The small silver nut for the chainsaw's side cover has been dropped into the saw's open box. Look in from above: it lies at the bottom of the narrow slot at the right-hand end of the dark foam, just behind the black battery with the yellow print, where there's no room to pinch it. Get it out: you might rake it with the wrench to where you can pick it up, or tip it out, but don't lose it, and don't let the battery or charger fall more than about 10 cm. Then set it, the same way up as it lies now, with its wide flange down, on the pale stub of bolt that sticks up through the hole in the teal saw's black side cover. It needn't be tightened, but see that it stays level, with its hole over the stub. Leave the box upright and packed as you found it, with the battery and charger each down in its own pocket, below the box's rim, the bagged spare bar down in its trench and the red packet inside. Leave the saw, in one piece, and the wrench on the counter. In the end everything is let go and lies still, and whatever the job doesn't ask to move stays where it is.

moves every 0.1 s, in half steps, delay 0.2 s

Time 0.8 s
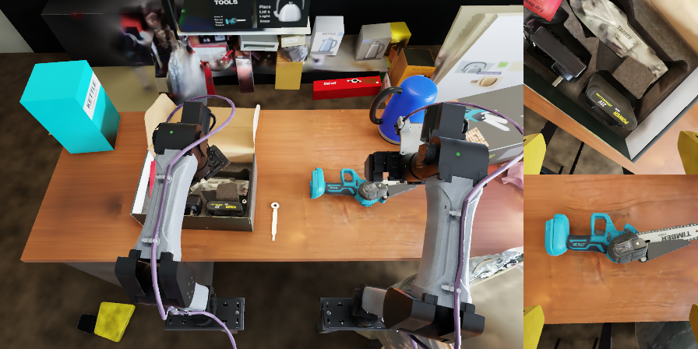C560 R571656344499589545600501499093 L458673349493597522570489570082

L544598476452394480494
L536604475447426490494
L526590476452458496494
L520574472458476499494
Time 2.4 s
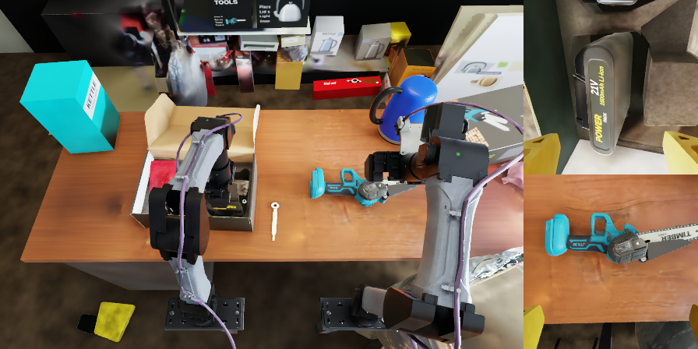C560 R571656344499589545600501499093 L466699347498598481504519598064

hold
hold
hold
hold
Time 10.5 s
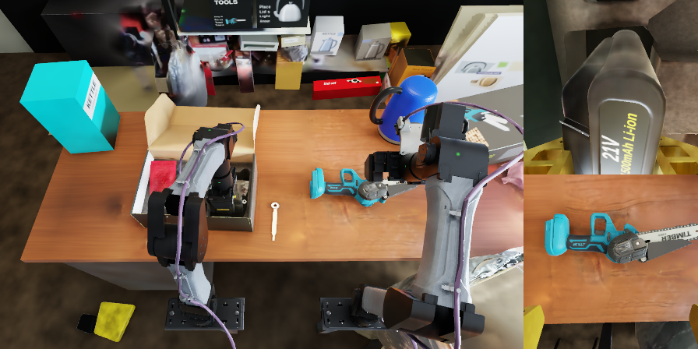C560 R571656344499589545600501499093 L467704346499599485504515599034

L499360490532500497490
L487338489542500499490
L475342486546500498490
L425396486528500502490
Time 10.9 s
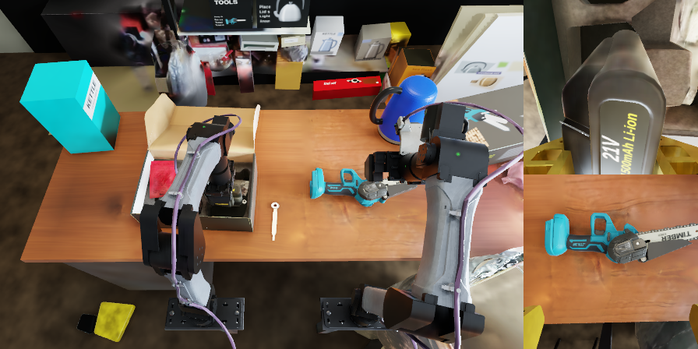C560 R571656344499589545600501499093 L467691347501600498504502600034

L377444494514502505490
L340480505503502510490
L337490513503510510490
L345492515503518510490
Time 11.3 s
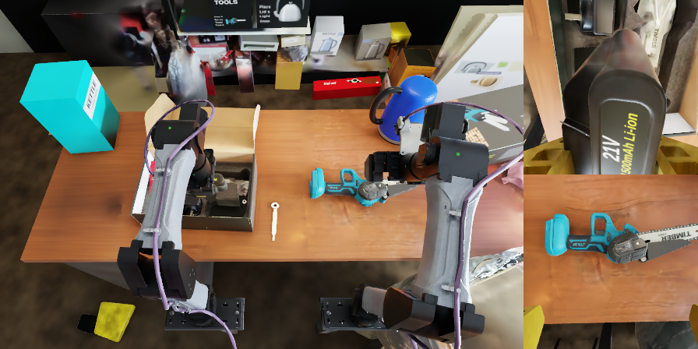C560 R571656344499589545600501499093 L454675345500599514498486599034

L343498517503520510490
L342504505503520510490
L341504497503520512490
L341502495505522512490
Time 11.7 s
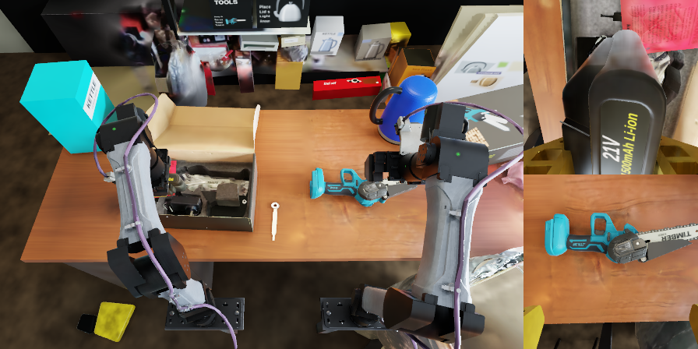C560 R571656344499589545600501499093 L427674345496599513496487599034

L337502499507522513490
L333504500507520513490
L331506498507520513490
L350526502503518508490
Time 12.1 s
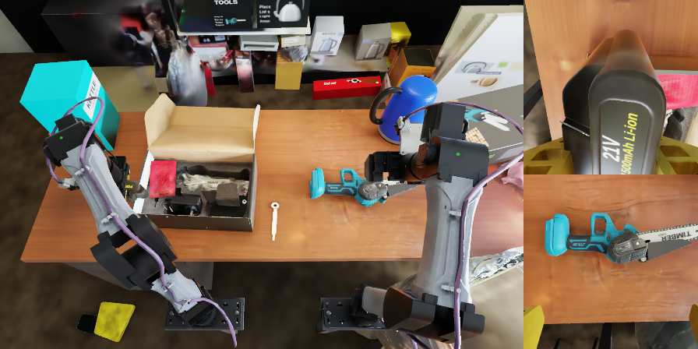C560 R571656344499589545600501499093 L401675340492599512497488599034

L372546504498518504490
L423596510485516489490
L459632515474514480490
L477642516478512482490
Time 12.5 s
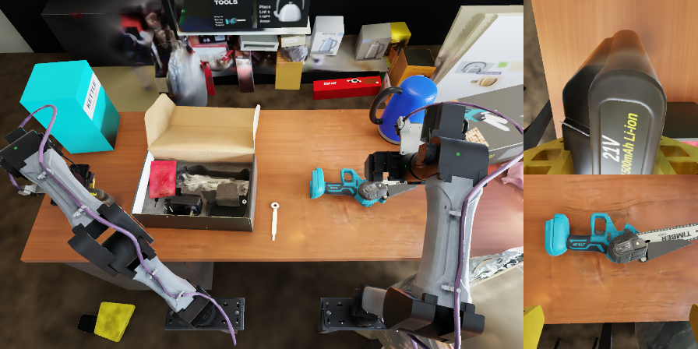C560 R571656344499589545600501499093 L379680337491599509499491600034

L483640513485510491490
L487610511496508498490
L485584513500508504490
L482552520505508508490
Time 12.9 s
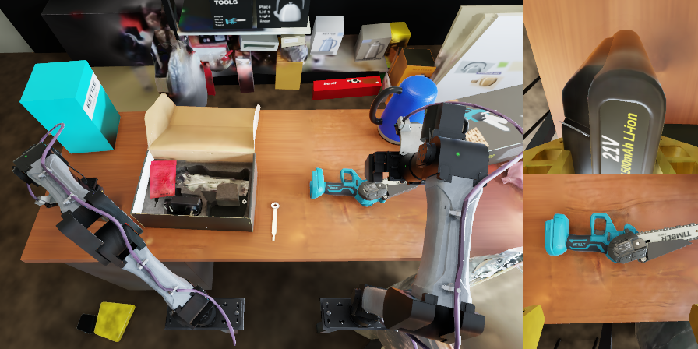C560 R571656344499589545600501499093 L377701336503600497501503600034

L482534520504508506490
L487524515504508504490
L491520513502506502490
L495520510500506502490
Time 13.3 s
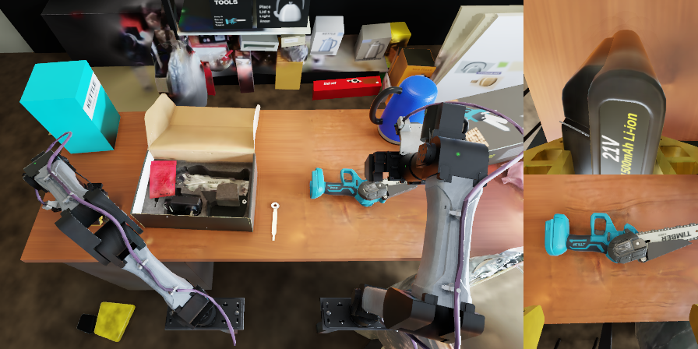C560 R571656344499589545600501499093 L376707337502600497501503600034

L497520508500506500490
L497520508500506500490
L500518506
L500510504
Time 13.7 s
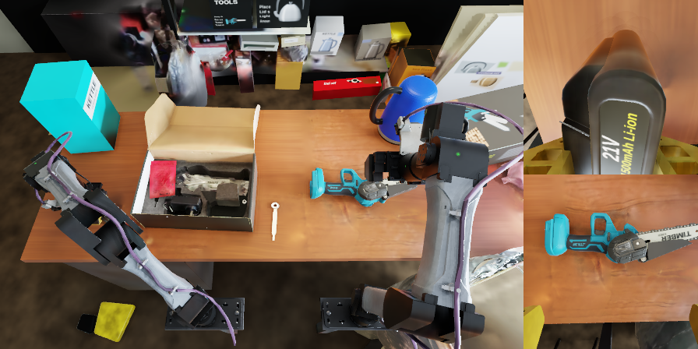C560 R571656344499589545600501499093 L375708338500600498502502600034

hold
hold
hold
hold
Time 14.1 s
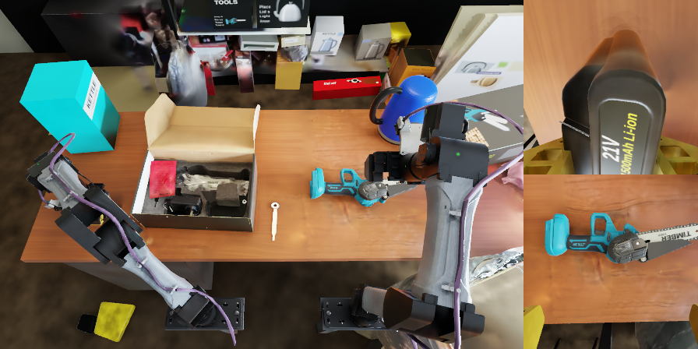C560 R571656344499589545600501499093 L375710338501600498504502600034

L500504500
L498510502
L498510502
L498514502
L498518500
L500516500
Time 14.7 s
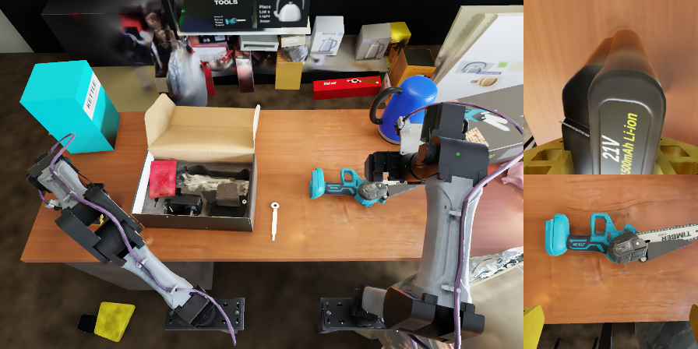C560 R571656344499589545600501499093 L375710339500600499504501600034

L500518500
L500518500
L500514500
L500516500
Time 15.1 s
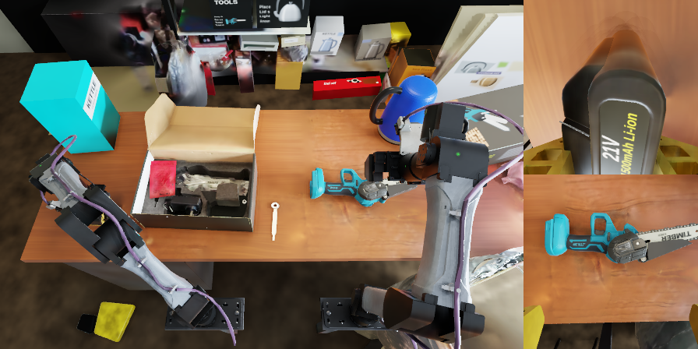C560 R571656344499589545600501499093 L375712339500600498504502600034

L500518500
L502516500
L502518498
L502520500
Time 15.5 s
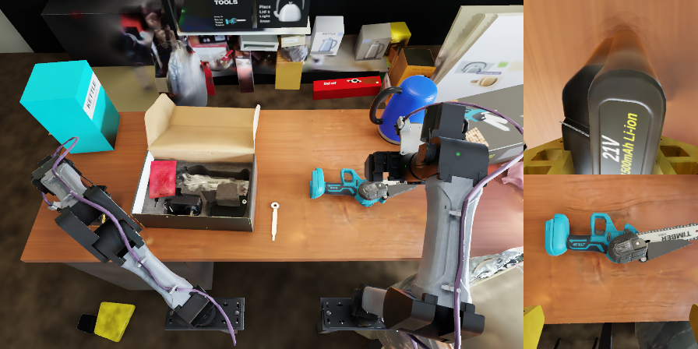C560 R571656344499589545600501499093 L374714339500600498504502600034

L502520498
L500500500500500500490
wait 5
L498500502500500500522
L498500502500500500522
L498500502500500500515
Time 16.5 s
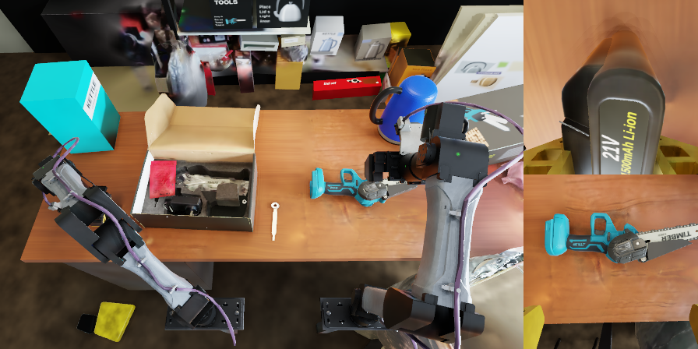C560 R571656344499589545600501499093 L374715339500600498504502600037

hold
hold
hold
hold
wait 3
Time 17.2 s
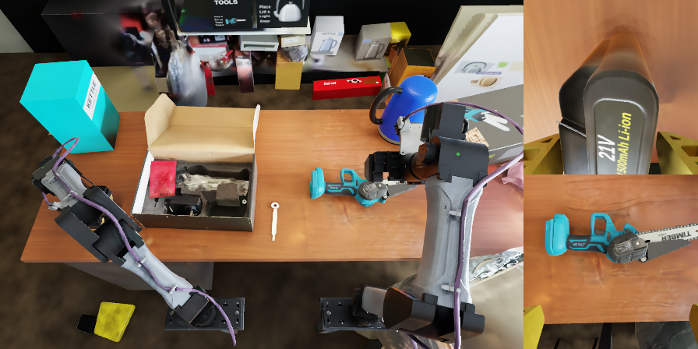C560 R571656344499589545600501499093 L374715339500600499504501600055

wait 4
L502474498502500502500
L502450498
L504414498504500504500
L508388495504500506500
L537386491506508505500
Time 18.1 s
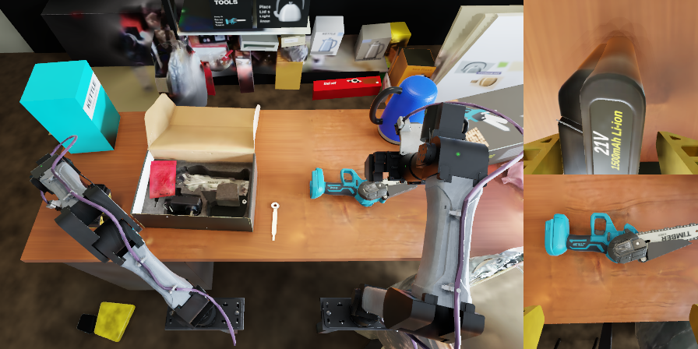C560 R571656344499589545600501499093 L373712340499600500504500600055

L565388487507514507500
L619406484511530509500
L657426485515544513500
L678448489517552515493
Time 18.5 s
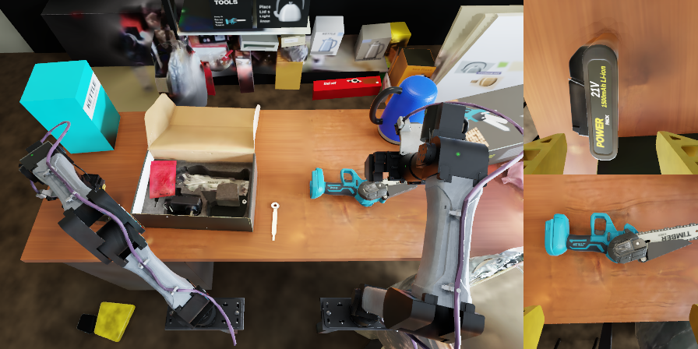C560 R571656344499589545600501499093 L376699342495600503509497600055

L667458504526554518493
L657466511530554522492
L655472507532552521500
L657478503534552521494
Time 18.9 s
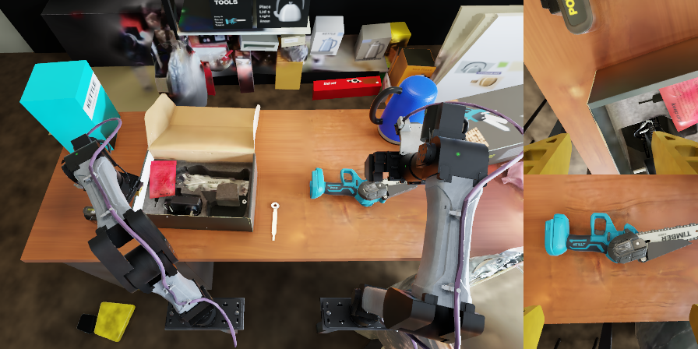C560 R571656344499589545600501499093 L407691339492599509536494593048

L654480499534550521495
L652484498534546521493
L650486498534542519495
L648490498536538519493
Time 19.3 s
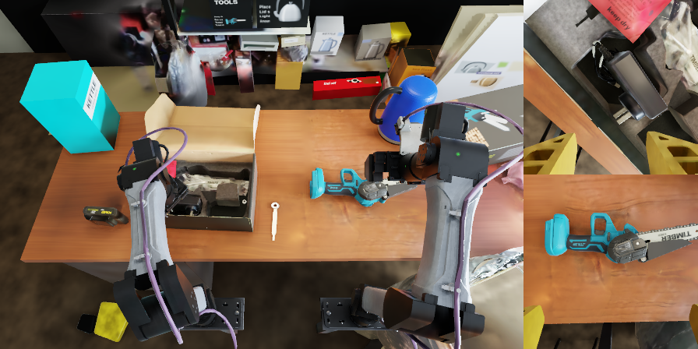C560 R571656344499589545600501499093 L436689338490596524567489573040

L646490498536536517495
L644494494538534517495
L642498490539534515500
L639502485541536515495
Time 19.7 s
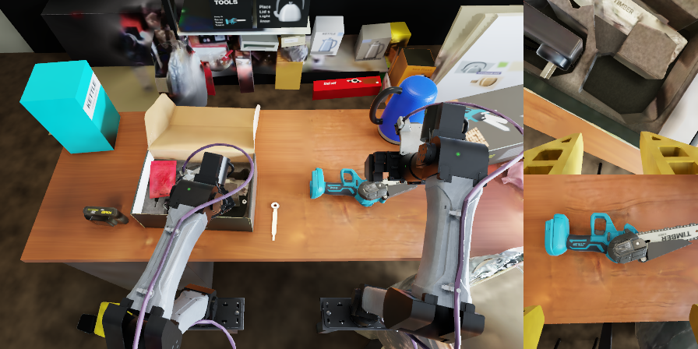C560 R571656344499589545600501499093 L466688336491592539589490544033

L639504485543536513500
L622522492541534511500
L608540499537530509500
L563568509530518504500
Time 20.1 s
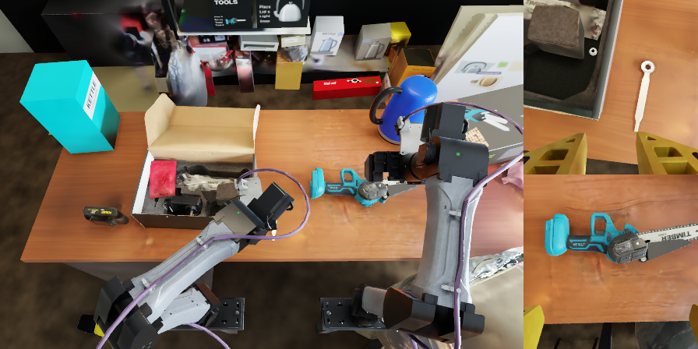C560 R571656344499589545600501499093 L493690329498584554599495511028

L533586515526510498500
L510602519522506494500
L508608521519508492500
L514584521519508490500
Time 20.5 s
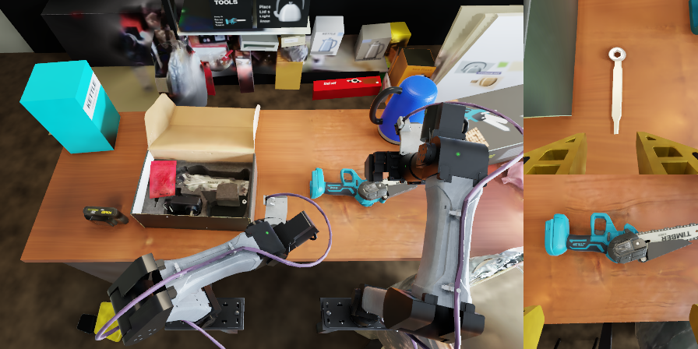C560 R571656344499589545600501499093 L502704327500580561600503497028

L518560523519506486500
L520520524519504484500
L516498521517500485500
L509490517513498489500
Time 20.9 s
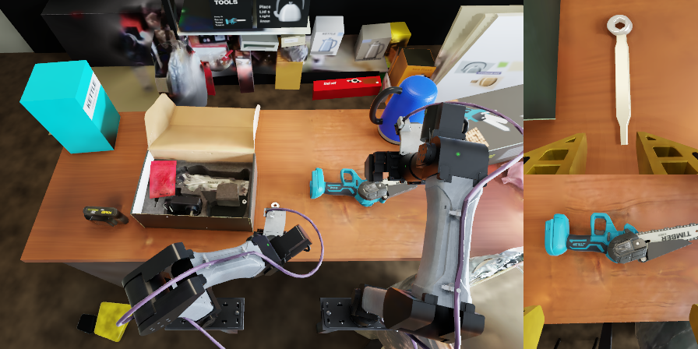C560 R571656344499589545600501499093 L502720327501578562600505492028

L501492512511498493500
L497494508510498495500
L495496506508498495500
L494496504506498496500
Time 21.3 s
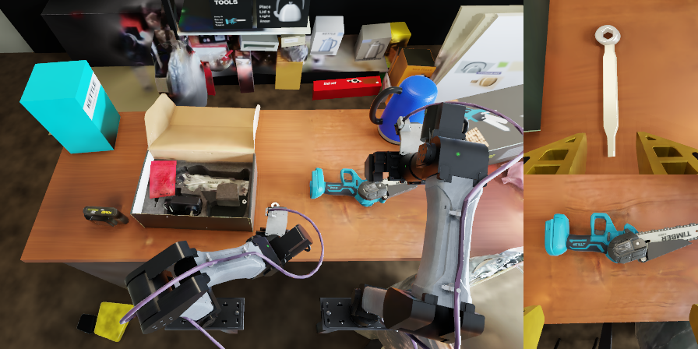C560 R571656344499589545600501499093 L504720329504576565600501492028

L496494504504498496500
L500492504
L500492504
L500494502
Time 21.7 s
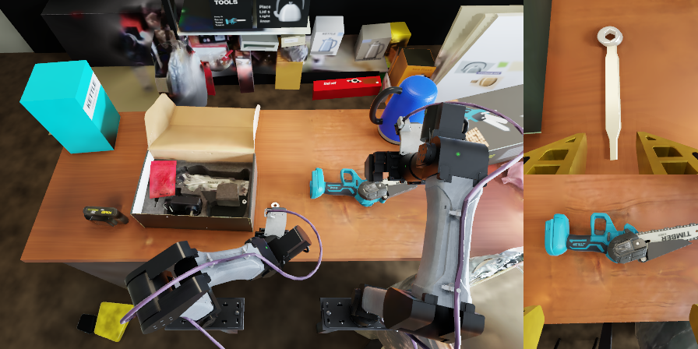C560 R571656344499589545600501499093 L503720329505575566600501492028

hold
hold
hold
hold
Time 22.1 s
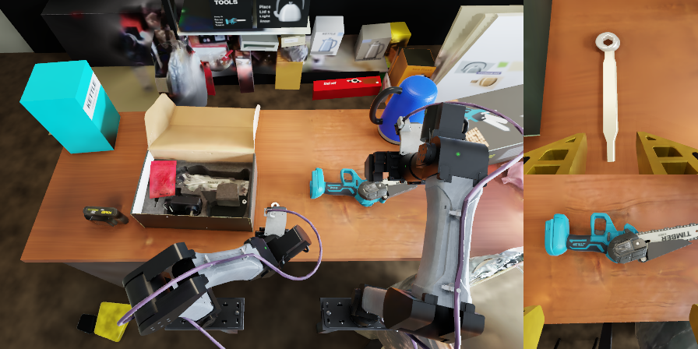C560 R571656344499589545600501499093 L504719329506574567600499492028

hold
L495520492
L495540486500500502500
L497548488
L503546494
L512536497
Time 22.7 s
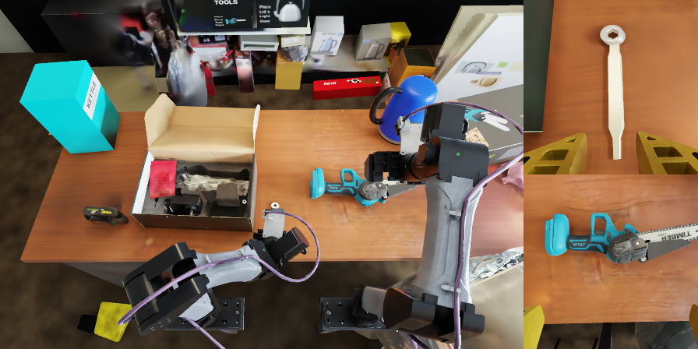C560 R571656344499589545600501499093 L502722328505574567600500492028

L514528499
L512522499
L510518497
L508516495
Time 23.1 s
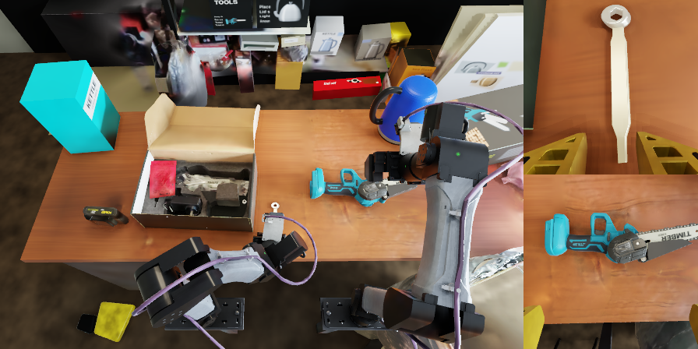C560 R571656344499589545600501499093 L502727328505574567600501492028

L506514496
L503514494
L503514494
L502514494
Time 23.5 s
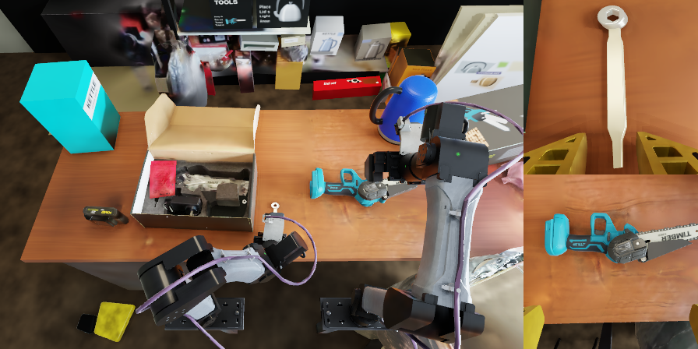C560 R571656344499589545600501499093 L502727328506573568600500492028

L502512494
L500510494498500502472
L498508494496500502472
L496508494496500504490
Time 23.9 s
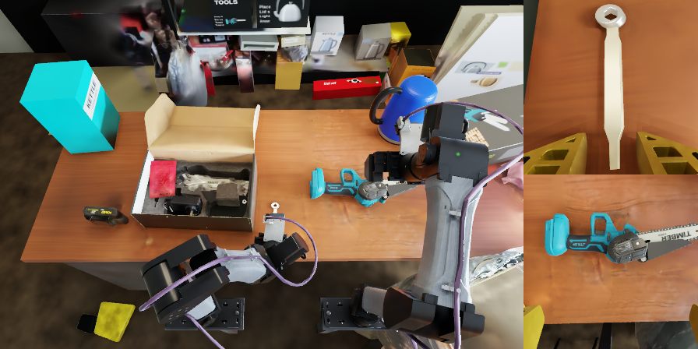C560 R571656344499589545600501499093 L503728328506572569600499492019

L494508495494500504493
L494508495494500504493
L496508494494500504493
L496496494494500504493
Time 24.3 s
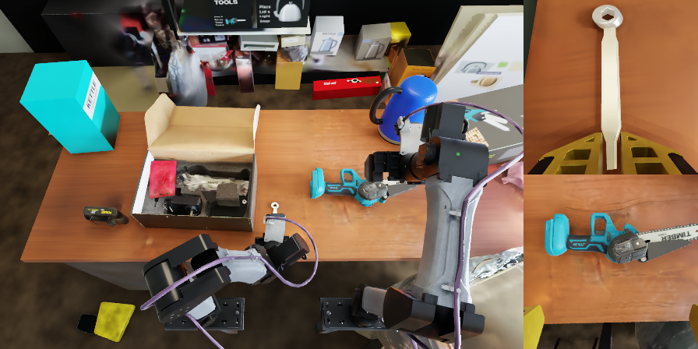C560 R571656344499589545600501499093 L503728328506572569600499493007

L496482494
L496448496494502504493
L498414496494502502493
L500366500492500499493
L502334506492500495493
L478326504486500497493
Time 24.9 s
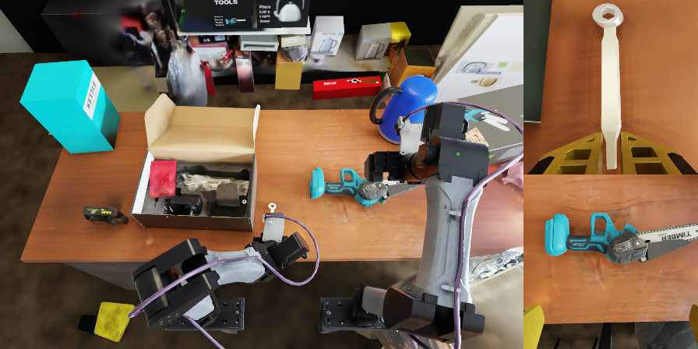C560 R571656344499589545600501499093 L502723327503575566600503493007

L446336498480500504494
L405374494469502509494
L381402490461504509494
L355440488452508508494
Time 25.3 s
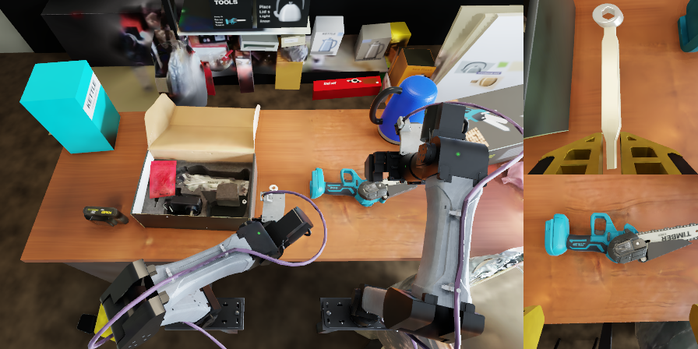C560 R571656344499589545600501499093 L501696331505577564600497496007

L348458486448514504494
L380470482456520500494
L422472480465526495494
L477476484481530493494
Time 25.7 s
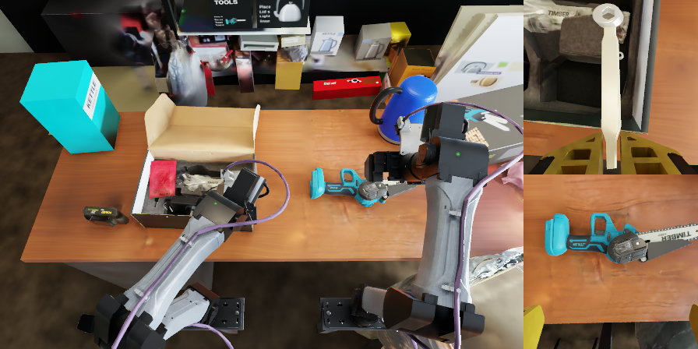C560 R571656344499589545600501499093 L475688333495590544600502507007

L503480490491526493494
L514478495499520492494
L512474503505512492494
L509474507507508493494
